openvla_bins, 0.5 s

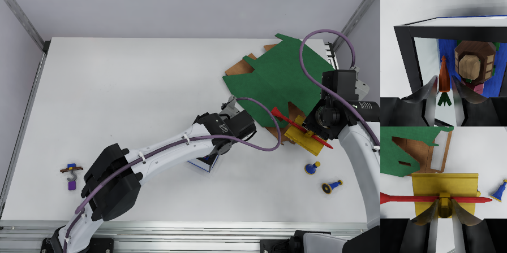R 344 3 756, 31 0 95, 78 58 -25, 19. L 15 52 842, -17 -11 98, 76 61 20, 16. Camera 860, 0 -42 -91

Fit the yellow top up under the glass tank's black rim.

128 128 128 128 128 128 0 129 128 128 128 129 128 87
